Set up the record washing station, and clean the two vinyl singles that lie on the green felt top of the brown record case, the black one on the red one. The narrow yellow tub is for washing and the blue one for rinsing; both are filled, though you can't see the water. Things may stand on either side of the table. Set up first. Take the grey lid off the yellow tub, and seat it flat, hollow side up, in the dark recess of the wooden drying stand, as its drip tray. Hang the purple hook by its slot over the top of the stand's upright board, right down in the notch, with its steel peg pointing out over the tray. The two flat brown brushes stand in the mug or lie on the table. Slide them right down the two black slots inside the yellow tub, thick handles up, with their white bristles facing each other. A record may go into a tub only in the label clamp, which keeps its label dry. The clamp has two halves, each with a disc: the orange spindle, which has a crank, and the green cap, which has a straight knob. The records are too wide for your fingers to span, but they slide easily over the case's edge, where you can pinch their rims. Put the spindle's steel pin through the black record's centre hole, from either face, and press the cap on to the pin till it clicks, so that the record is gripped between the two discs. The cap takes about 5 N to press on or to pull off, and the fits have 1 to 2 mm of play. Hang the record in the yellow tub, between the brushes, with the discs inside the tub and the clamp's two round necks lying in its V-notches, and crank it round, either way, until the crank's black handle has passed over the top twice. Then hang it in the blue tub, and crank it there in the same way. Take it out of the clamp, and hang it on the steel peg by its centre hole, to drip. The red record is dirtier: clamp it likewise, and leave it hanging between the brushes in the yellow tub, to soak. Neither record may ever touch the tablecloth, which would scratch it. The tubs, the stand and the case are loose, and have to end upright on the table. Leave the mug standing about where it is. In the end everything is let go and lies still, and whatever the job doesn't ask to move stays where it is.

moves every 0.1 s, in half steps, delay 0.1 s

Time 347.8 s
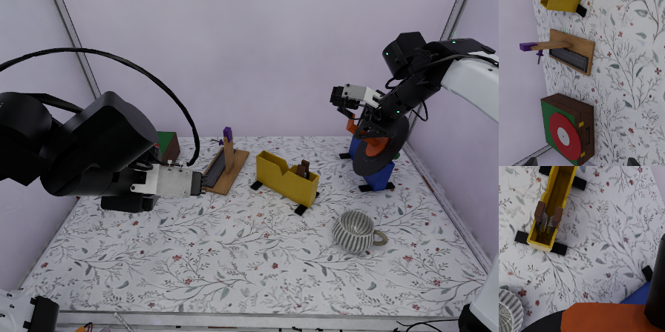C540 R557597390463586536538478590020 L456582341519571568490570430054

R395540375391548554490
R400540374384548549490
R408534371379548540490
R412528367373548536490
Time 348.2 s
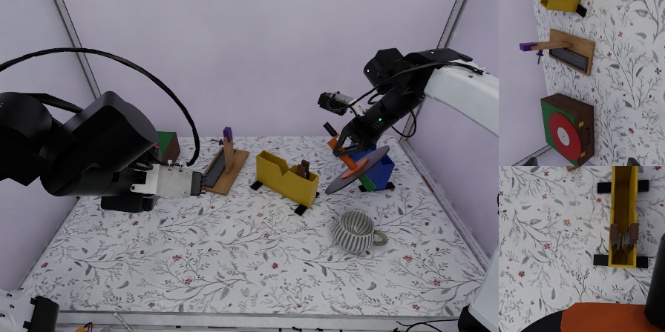C540 R543600377447584512556525579020 L456582341519571568490570430054

R421516366370546527490
R424506369369544523490
R430500375367542515490
R433496378366542511490
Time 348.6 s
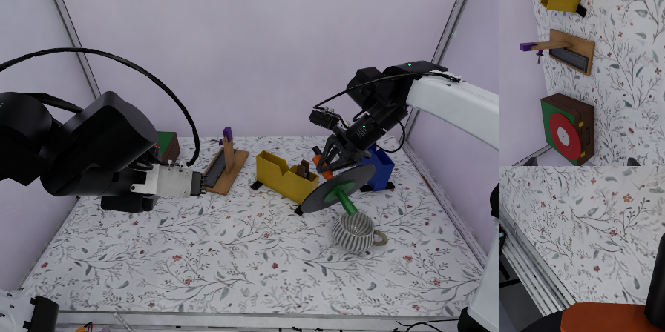C540 R532602364436575486564563545020 L456582341519571568490570430054

R429500397371536505490
R425506413377534502490
R409524449391526500490
R396540474404520497490
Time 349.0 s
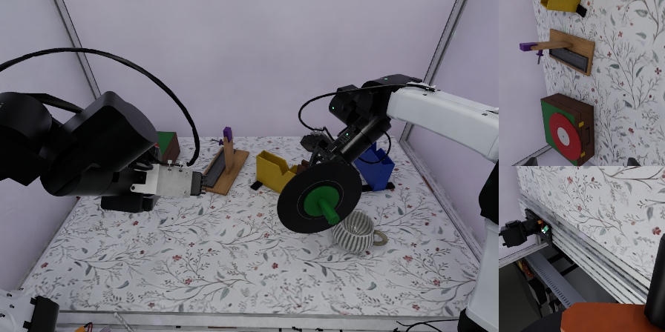C540 R522603354430562466566575501020 L456582341519571568490570430054

R390552493416516496490
R389552503428512498490
R402542497437510501490
R414532492443508502490
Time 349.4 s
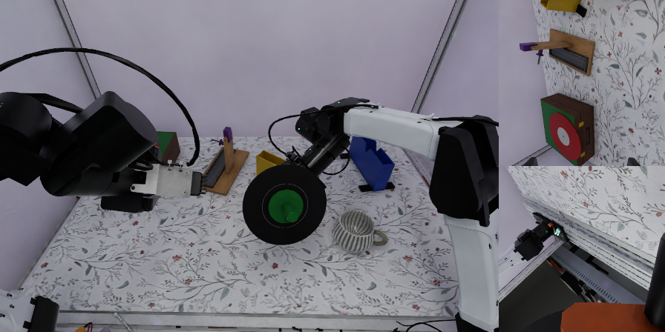C540 R506615357430554453569567473020 L456582341519571568490570430054

R429522484449506502490
R440516481454502501490
R460502477461502504490
R477492473467500504490
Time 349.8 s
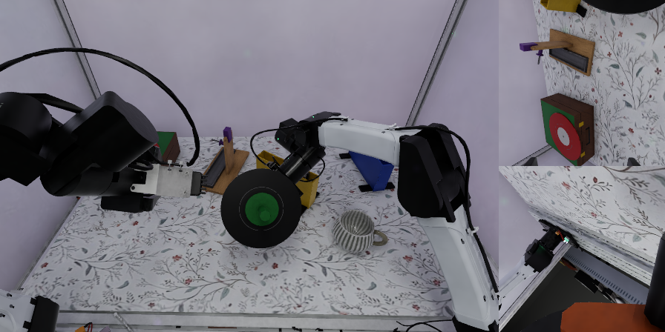C540 R496622359429549449569562463020 L456582341519571568490570430054

R491484469469500505490
R498482468471498505490
R498482468471498505490
R498484468473498503490
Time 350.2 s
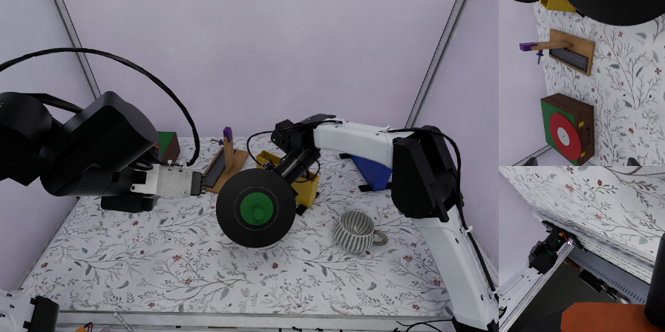C540 R494622360428547449568561461020 L456582341519571568490570430054

R499486470475498503490
R499490474480498502490
R500494480484498502490
R501498488490498501490
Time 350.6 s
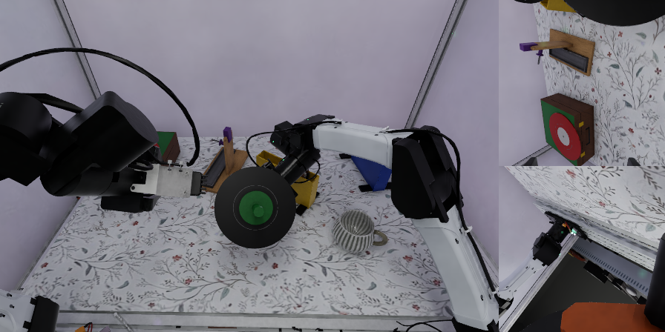C540 R494620357428542445568560457020 L456582341519571568490570430054

R503502494
R502506500
R500506502
R500504504
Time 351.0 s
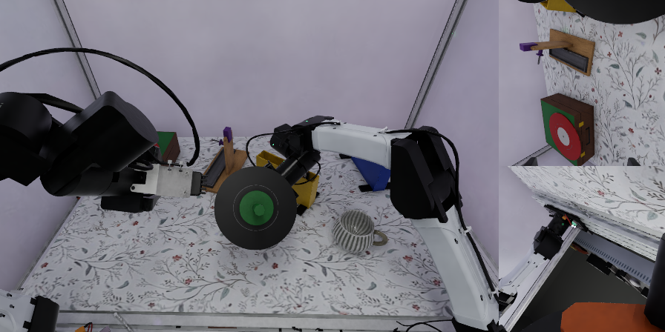C540 R494620356428539443568557454020 L456582341519571568490570430054

R500502504
hold
hold
hold
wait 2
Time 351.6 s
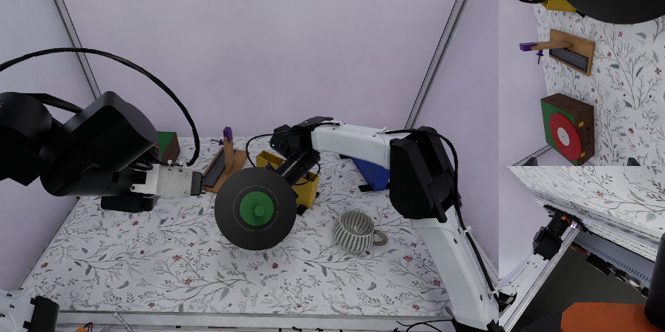C540 R494620356428539443568557454020 L456582341519571568490570430054

hold
hold
L529498493
L558494484500498500500
L572492482
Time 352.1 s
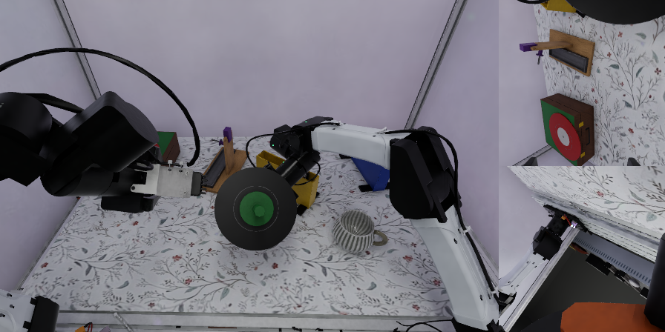C540 R494620355428539443568558454020 L457582340520571568490570430054

L582494483500494498500
L576498487500492498500
L566492487502492498500
L570502486502494498500
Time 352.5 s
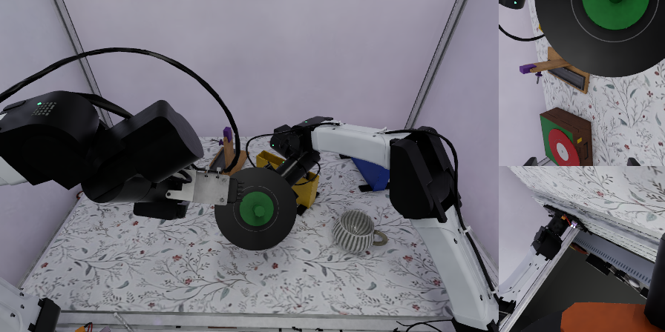C540 R494620355428539443568558454020 L471582337521572567489569429054

L570514484502494502500
L560516485502494502500
L562524485502494502500
L556526488504494500500
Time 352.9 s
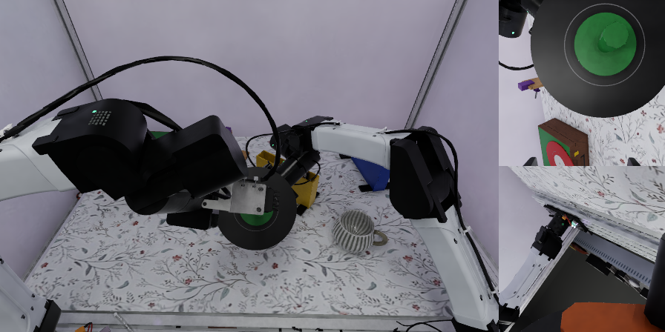C540 R494620356428539443568558455020 L483584334521572566489569428054

L547520491504494500500
L545518493504496498500
L543512495504496496500
L539508494504496496500
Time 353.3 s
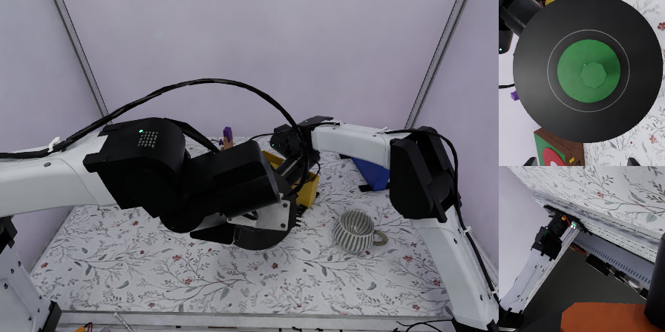C540 R494620356428540443568558455020 L490590332519573566487568428054

L537504496505496494500
L533504496505496494500
L527504497505496494500
L526500499505496494500
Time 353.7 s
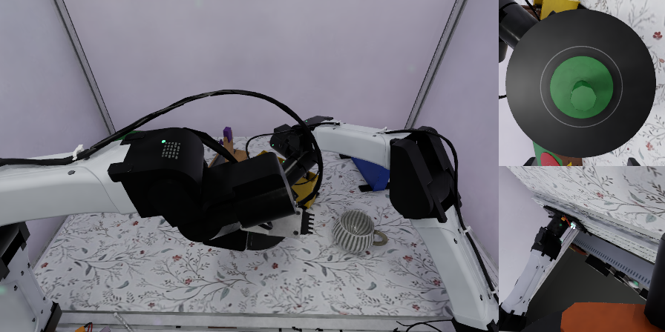C540 R494620356428540443568558455020 L494592331518573566487568428054

L526500499505496494500
L528500499505496494500
L522500499505496494500
L518498498505496494500
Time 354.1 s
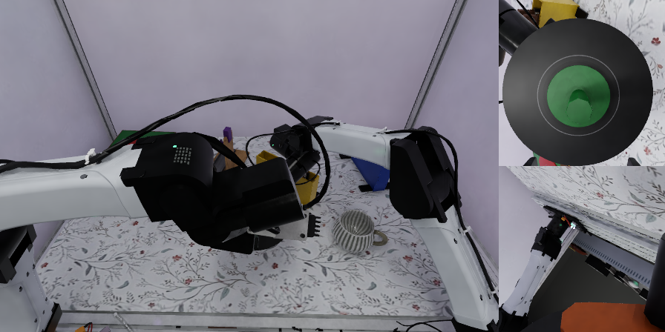C540 R494620356428540443568558455020 L497593331518573566488568428054

L512494499505496494500
L510492501504496496500
L510492501504498496500
L510492501504498496500
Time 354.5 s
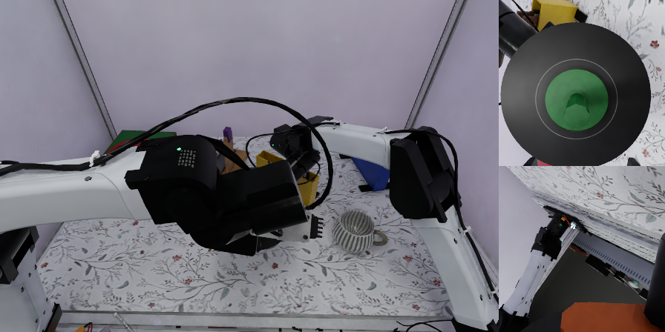C540 R494620356428540443568558455020 L498593331519573566489568428054

L506496501
L506498501
hold
hold
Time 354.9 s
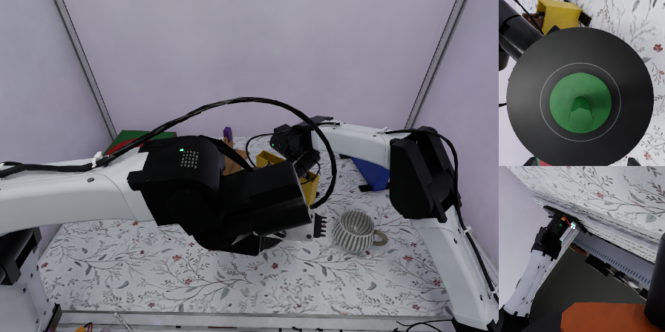C540 R494620356428540443568558455020 L499593331519572567490569429054

hold
hold
L506514517502500498500
L511526531504500496500
L514534540
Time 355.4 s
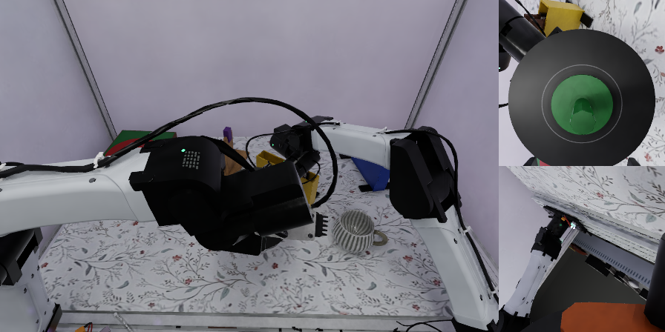C540 R494620356428540443568558455020 L500593331521571568492570429054

L505542541
L502532538
L501530530504504504500
L498526522501504506500
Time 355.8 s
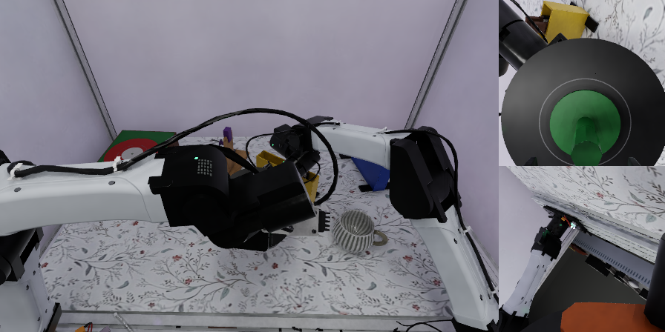C540 R494620356428540443568558455020 L502597336520569569494571430054

L496524520501504506500
L492524519501502506500
L490530519499502508500
L488532519499502510500
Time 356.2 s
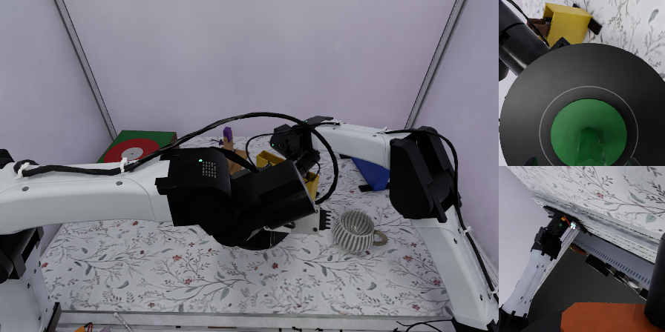C540 R494620356428540443568558455020 L503599338521569570494572431054

L490528517499502508500
L490526513499504508500
L489526509499504510500
L489522505499504510500
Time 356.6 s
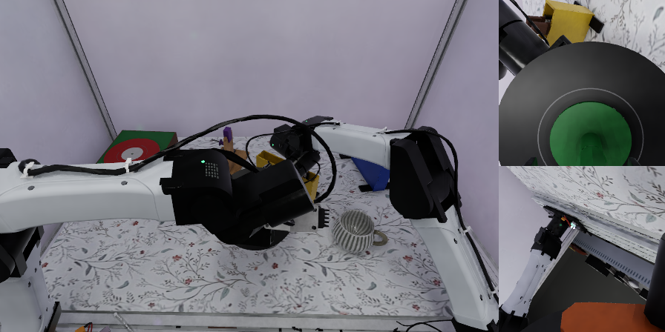C540 R494620356428540443568558455020 L503600340520568570494572431054

L489520505497504508500
L487520505497502508500
L487520505497502508500
L488516503497502508500
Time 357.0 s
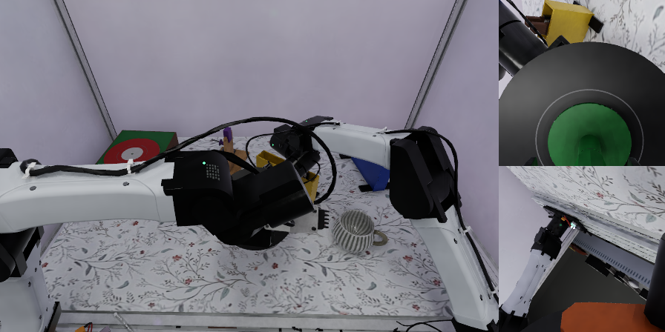C540 R494620356428540443568558455020 L502601341520568570493573431054

L492510501498502504500
L498502498
hold
L500494496
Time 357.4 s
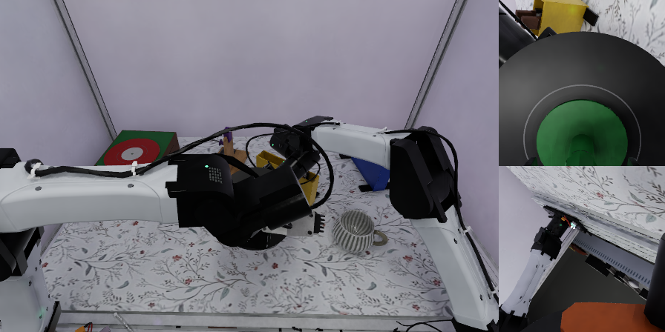C540 R494620356428540443568558455020 L501604341518569570490572431054

L500494498
L500494498
L500492500
L500492500
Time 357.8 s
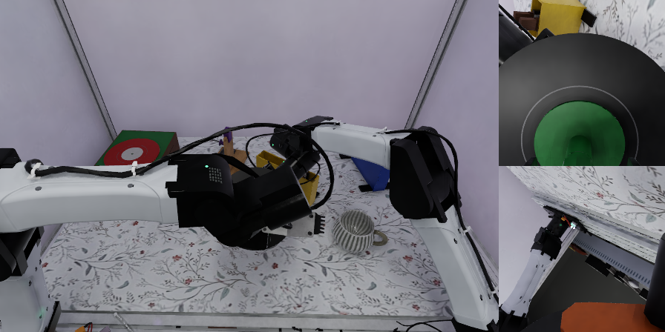C540 R494620356428540443568558455020 L501604341518570569490571431054

L500492500
L500492500
L500492500
L500496500500500498460
L500498500500500498460
L500500500500500498460
L498502500500500500479
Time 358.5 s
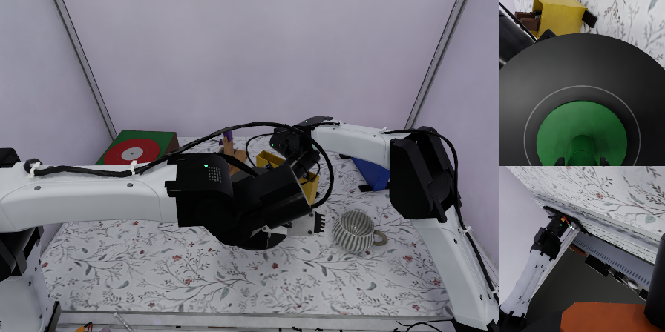C540 R494621356428540443568558455020 L501604341518570569491571431021

L498502500500500500480
L498502500500500500480
L499496492
L498492484500500502490
L499488478
L495482475
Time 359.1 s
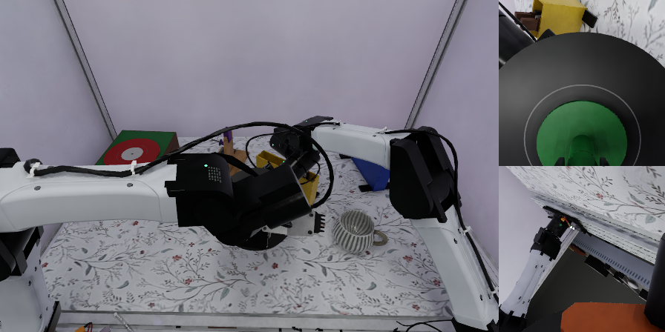C540 R494621356428540443568558455020 L501604341518570569491571431021

L498472466
L499466458
L505458454
R502502504 L509460457502500500490
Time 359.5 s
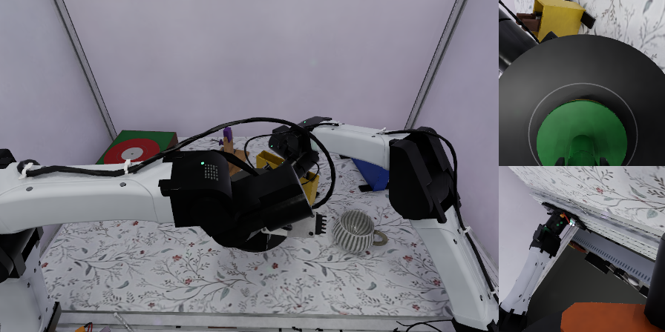C540 R493620354429539442568558455020 L501600337520570568491571430021

R502502504 L507480475
R502502504 L501502490503496508490
L498516500503496510490
L502516502505496511490
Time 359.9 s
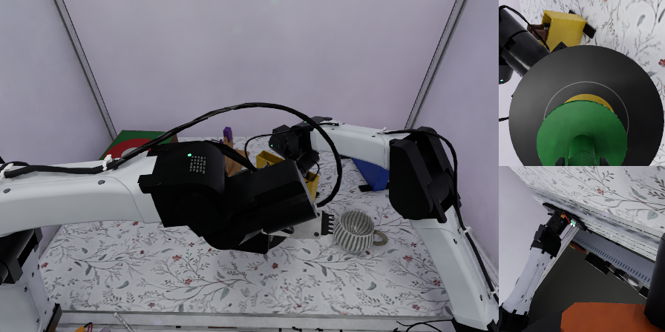C540 R493620355428539442568558455020 L502594333523570568492571430021

L506514503505496509490
L506514503503496506490
L506512501503496506490
L502508500
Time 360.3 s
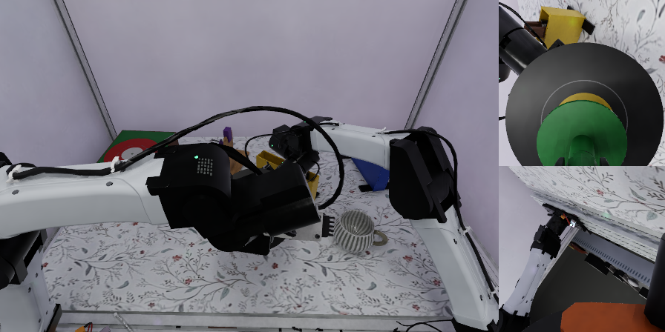C540 R494620355428540442568558455020 L502596333520570568491571430021

hold
L498494500
L498494502
L500494500
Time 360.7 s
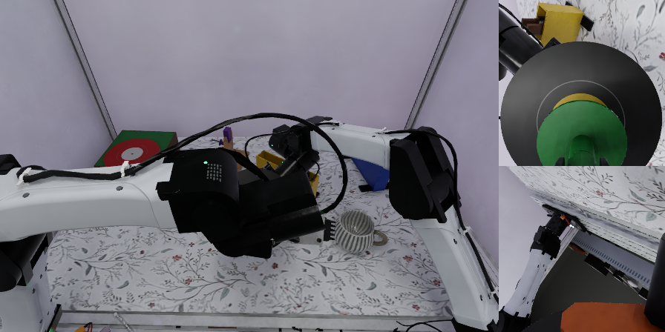C540 R494620355429540443568558455020 L503597333518570569490571431021

L500496500
L500496500
hold
hold
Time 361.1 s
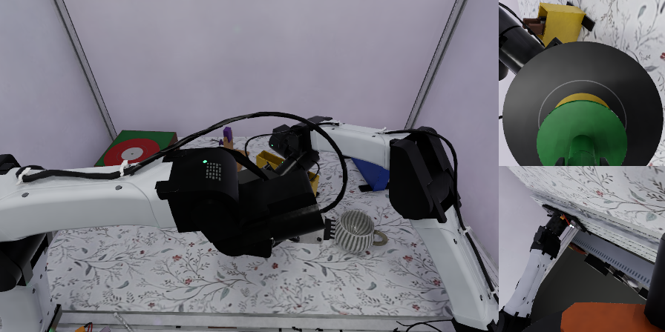C540 R494620355429540443568558455020 L503597333518570569490571431021

L498486482496502500490
L494472465492504501490
L454464477482506500490
L414470494472506501490
L378486514463506504490
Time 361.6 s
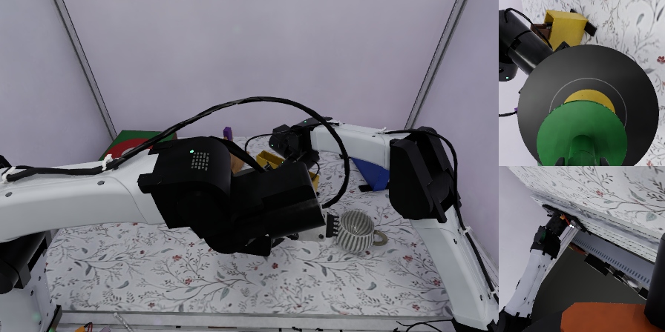C540 R494620355429540443568558455020 L502591330521571567491570429021

L356476526460508499490
L364482531460510495490
L380504529458516497490
L402542533458520499490
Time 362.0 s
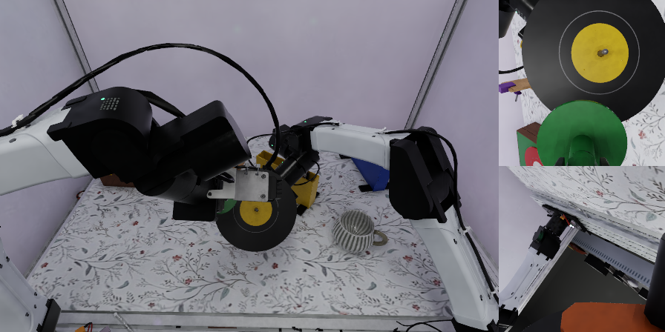C540 R494620355429540443568558455020 L481585337523579557496559419021

L419568541458524501490
L434590551458524499490
L449594559460526493490
L456602567463524488490
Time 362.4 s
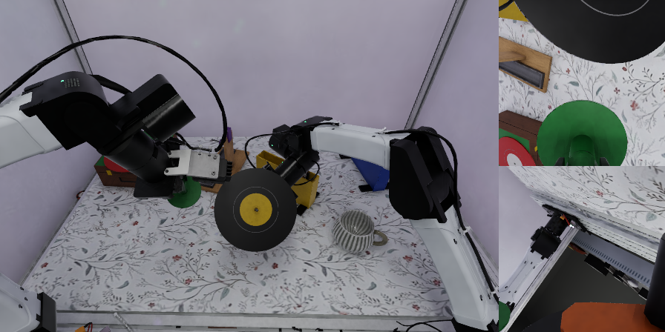C540 R494620355429540443568558455020 L462593348519589541497543410021

L462606572464524484490
L468610571466524482490
L478618572466522482490
L491628559466522484490
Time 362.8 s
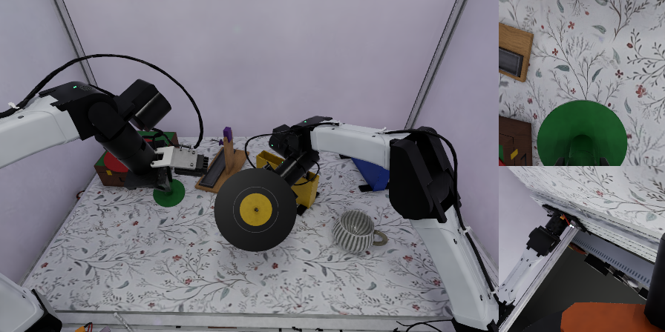C540 R494620355429540443568558455020 L450607361520594527499528404021

L499628548468522484490
L507616531472520485490
L510606519474516485490
L513596512476514485490
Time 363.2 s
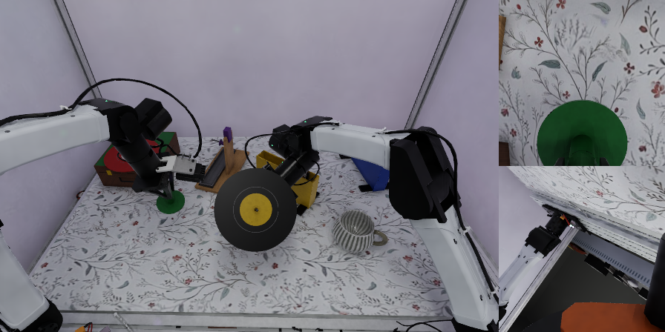C540 R494620355429540443568558455020 L446624371521597512496513401021

L513592506478512483490
L514578504482510484490
L516568504486510482490
L516566498488510485490
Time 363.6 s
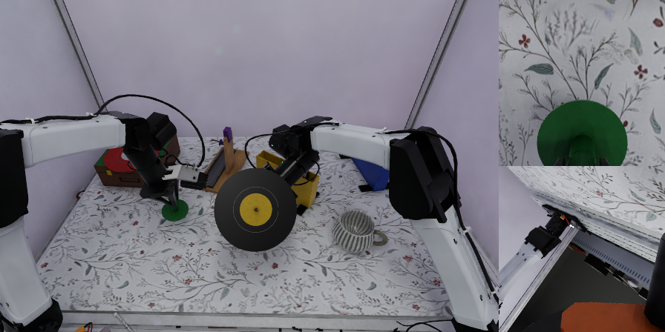C540 R494620355429540443568558455020 L445637375523597505495506400021

L515574492488508485490
L510578481487508486490
L507576477485508488490
L508562479487506488490
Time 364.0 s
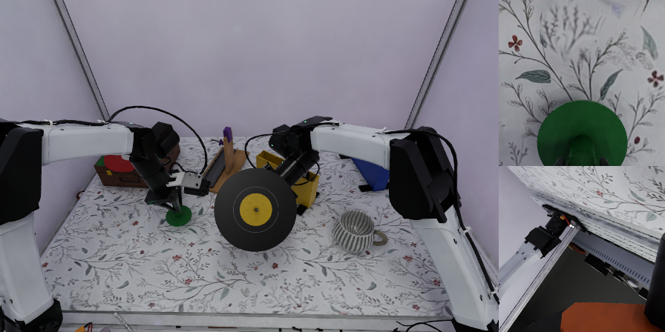C540 R494620355429540443568558455020 L446644376524597503494504400021

L510550483489506487490
L510538481491506487490
L508530479489506487490
L508526479489506489490
